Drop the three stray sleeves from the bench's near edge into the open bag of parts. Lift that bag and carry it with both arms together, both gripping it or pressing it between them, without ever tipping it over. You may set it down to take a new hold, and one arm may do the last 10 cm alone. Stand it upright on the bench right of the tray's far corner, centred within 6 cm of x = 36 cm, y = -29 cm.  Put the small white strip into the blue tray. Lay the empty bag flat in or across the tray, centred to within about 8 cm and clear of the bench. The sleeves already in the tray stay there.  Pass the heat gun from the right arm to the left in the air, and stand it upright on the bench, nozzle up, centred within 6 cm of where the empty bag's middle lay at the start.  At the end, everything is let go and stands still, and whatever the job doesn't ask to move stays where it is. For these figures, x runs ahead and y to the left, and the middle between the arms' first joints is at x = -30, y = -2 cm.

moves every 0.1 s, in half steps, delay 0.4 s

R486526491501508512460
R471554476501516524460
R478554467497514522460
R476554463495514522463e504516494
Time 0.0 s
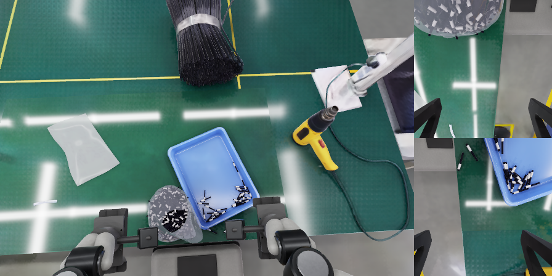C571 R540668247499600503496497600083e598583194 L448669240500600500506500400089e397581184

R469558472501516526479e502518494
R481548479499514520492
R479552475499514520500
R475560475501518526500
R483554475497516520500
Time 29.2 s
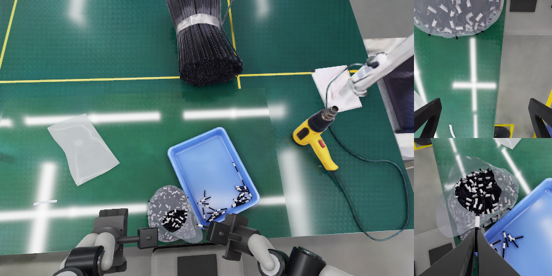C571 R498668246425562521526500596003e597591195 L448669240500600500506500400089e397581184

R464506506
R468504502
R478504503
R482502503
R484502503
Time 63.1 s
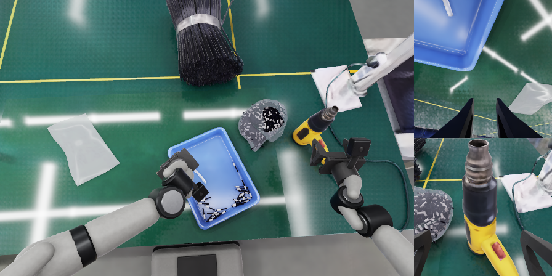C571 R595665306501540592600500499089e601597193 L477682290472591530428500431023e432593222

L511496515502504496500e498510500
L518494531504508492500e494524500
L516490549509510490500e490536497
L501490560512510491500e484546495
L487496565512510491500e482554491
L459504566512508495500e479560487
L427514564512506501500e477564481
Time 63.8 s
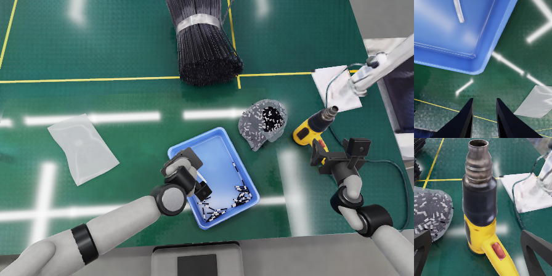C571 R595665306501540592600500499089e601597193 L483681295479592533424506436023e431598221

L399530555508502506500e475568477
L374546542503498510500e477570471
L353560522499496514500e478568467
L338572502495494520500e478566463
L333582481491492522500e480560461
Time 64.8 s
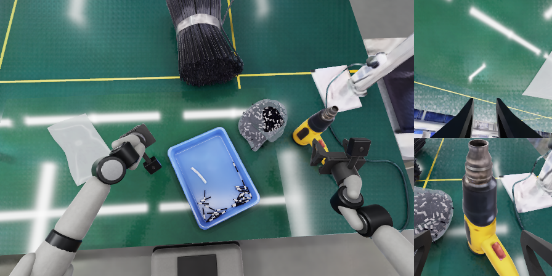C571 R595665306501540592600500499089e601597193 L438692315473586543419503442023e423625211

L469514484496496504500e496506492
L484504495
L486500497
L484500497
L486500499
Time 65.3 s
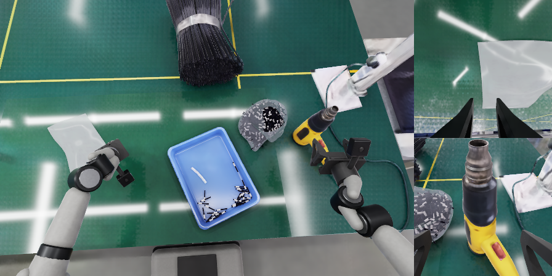C571 R595665306501540592600500499089e601597193 L420703306464587534421491439023e421632206

L486500499
L488500499
L490498499
L492498500
L496498500
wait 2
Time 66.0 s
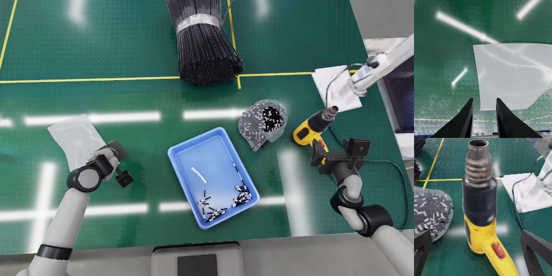C571 R595665306501540592600500499089e601597193 L419703306464587534421491439023e421632206

hold
L495516514
L491530524
L499532526
L514518531
L510508531
L509500520
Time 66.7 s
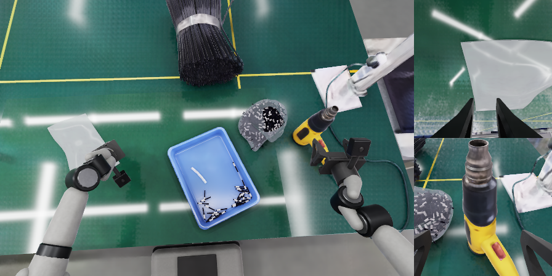C571 R595665306501540592600500499089e601597193 L413707306461586532423488438023e423631208

L511502513
L512508509
L510506507
L510506505
L510506507
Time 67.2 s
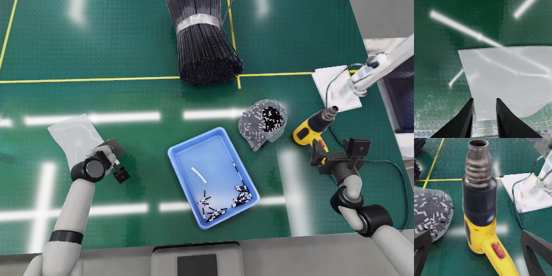C571 R595665306501540592600500499089e601597193 L414711310462586533422489438023e430628215

L510508505
L510510503
L510514501
L510516501
L510516497e513490511
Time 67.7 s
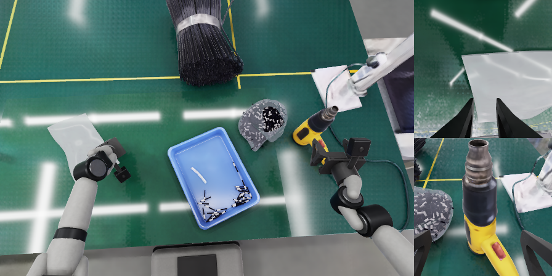C571 R595665306501540592600500499089e601597193 L414712311461586533422489438023e433627217

L512514493
L510508495
L512510495
L512510497
L508508494
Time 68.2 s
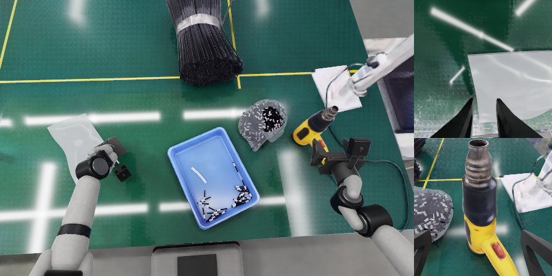C571 R595665306501540592600500499089e601597193 L413713312461585534422489438023e435626219

L510508495
L506508494
L504508496
L504506496
L504506496
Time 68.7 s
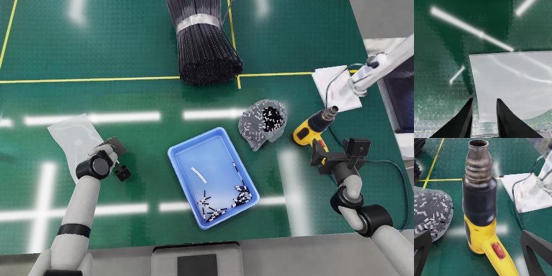C571 R595665306501540592600500499089e601597193 L414713312461586534422490438023e435625219

L504506496
L504506496
L504506496
L502504496
L504504496
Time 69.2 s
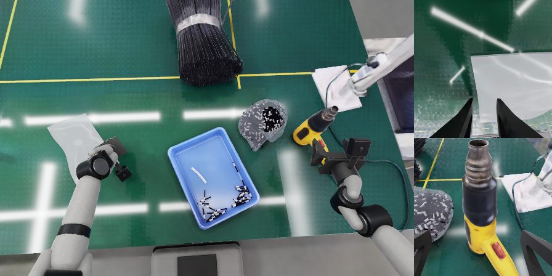C571 R595665306501540592600500499089e601597193 L414713312461586534422490438023e435625219

L504504496
L502504498
L502506496
L502504496
L502504498
L502504496
L502504498
L500504498
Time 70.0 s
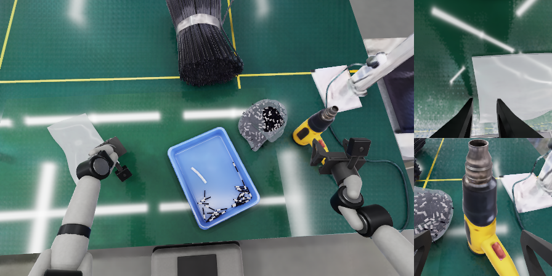C571 R595665306501540592600500499089e601597193 L414713312461586534422490438023e435625219

L500504498
L500502498
L500502498
L498504494
L494504492
L491504490
L489506485
L487508475498502502500
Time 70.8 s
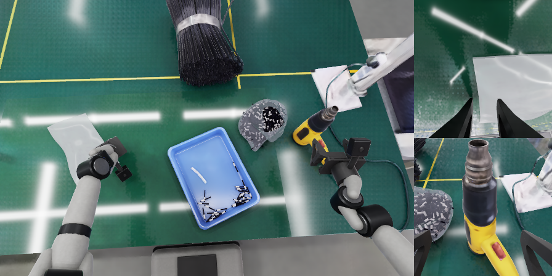C571 R595665306501540592600500499089e601597193 L414713312462586534422490438024e434626218

L486510465
L482510455498504504500
L477510449496504504500
L471512444496504506500
L467510442496504508500
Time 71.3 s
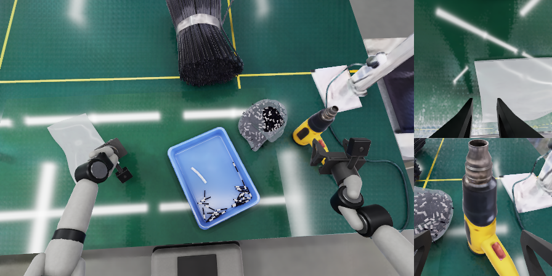C571 R595665306501540592600500499089e601597193 L416713310464586537420493440024e429628214

L465512442496504506500
L465512442494502506500
L465510442494504508500
L467510442496504508500
L467510444496504506500
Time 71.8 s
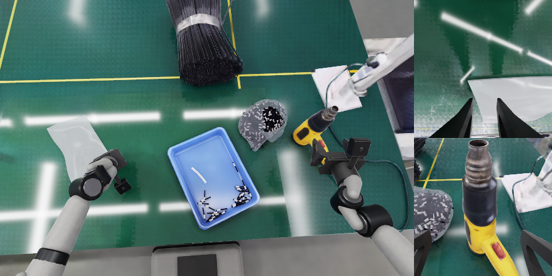C571 R595665306501540592600500499089e601597193 L416713302468586540417494445024e418630203

L467510444496504506500
L467512444496506506500
L469510444496506506500
L472510459496502506500
L481480477496500506500
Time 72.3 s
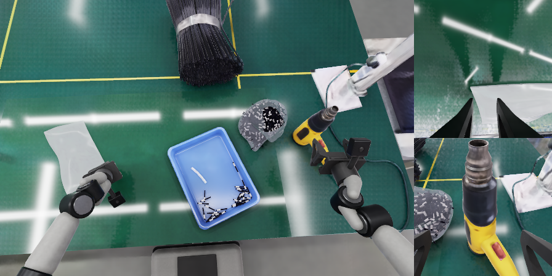C571 R595665306501540592600500499089e601597193 L414713292469586541414493449023e410629195

L491450488496498506500e476458497
L488456497
L483458521506500506500
L479464527508498506500
L481468525508498504500
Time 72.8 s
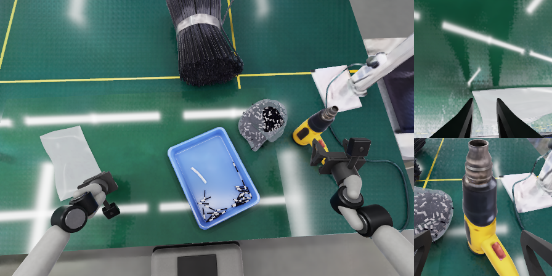C571 R595665306501540592600500499089e601597193 L413713282470588537413491452023e405626190

L481468525508498504500
L481468525508498504500
L485474519506500504500
L493484512
L498496504
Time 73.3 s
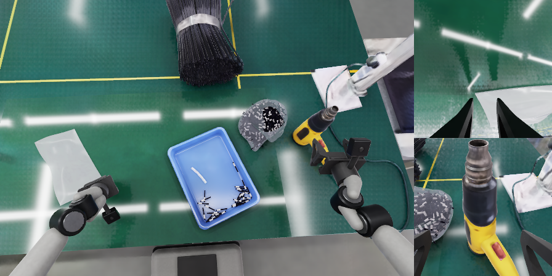C571 R595665306501540592600500499089e601597193 L413711282470588537413490453023e403623189

hold
hold
L468498494502498496500
L440496491504498492500
L442496489504498496500
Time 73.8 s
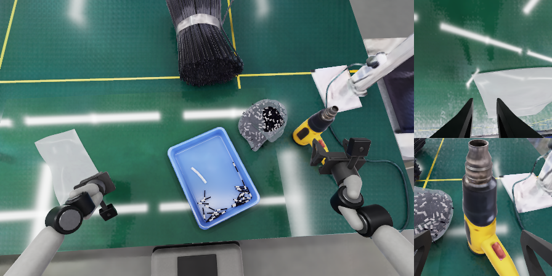C571 R595665306501540592600500499089e601597193 L412708284469587539413490452023e402621189

L445506479500498494500
L445510477501498490500
L453508482500498492500
L441504481500496494500
L445506481503498488500
L455508482500498492500
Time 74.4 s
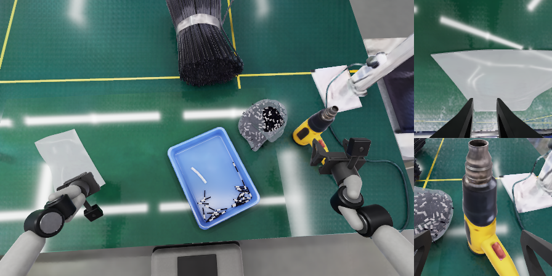C571 R595665306501540592600500499089e601597193 L399706283473586543413497451023e399618187

L447508477500498494500
L449508481503500490500
L455510484502498492500
L459520482500498496500
L473530487500500494500
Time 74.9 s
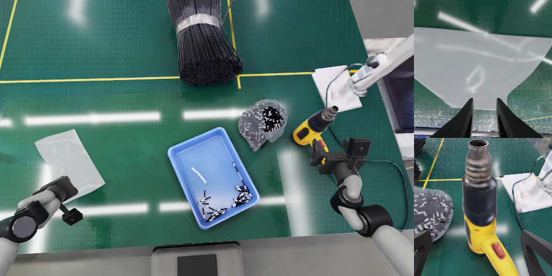C571 R595665306501540592600500499089e601597193 L385705281476586545414503450023e397615185

L475534487500500494500
L489532489500500492500
L496524492500500494500
L500520494
L506520496
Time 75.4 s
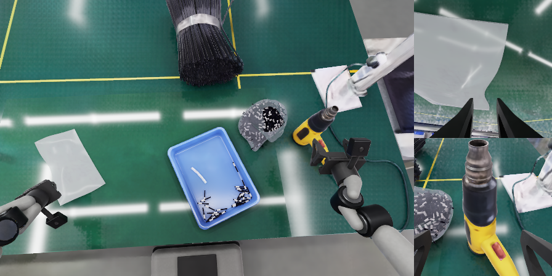C571 R595665306501540592600500499089e601597193 L373707278479586547415508448023e397616185

L508518496
L508518496
L504518496
L504518496
L506518496
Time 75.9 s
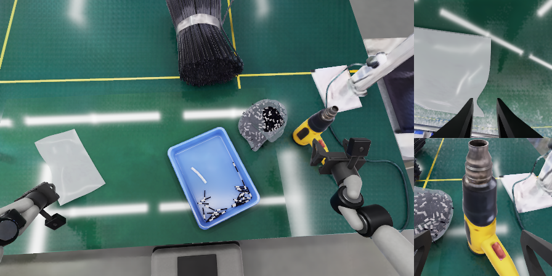C571 R595665306501540592600500499089e601597193 L372710278480586548415509448023e399619186

L506518498
L506518496
L508512498
L508510496
L508510496
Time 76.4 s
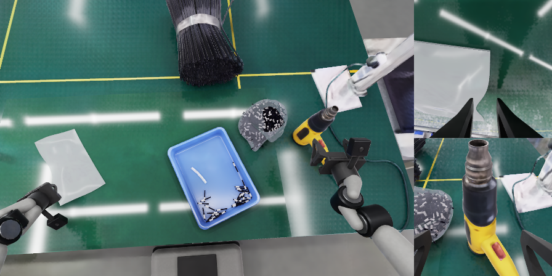C571 R595665306501540592600500499089e601597193 L372713278480586547415509448023e400620186

L508510496
L508510496
L508510496
L506508496
L506508496
L506508496
L506508496
L506508496
L506508496
L506508496
L506508496
L506508496
L512506501
L518506505
L524504507
L528504509
L538506504
L544510496500498496500
L543510486
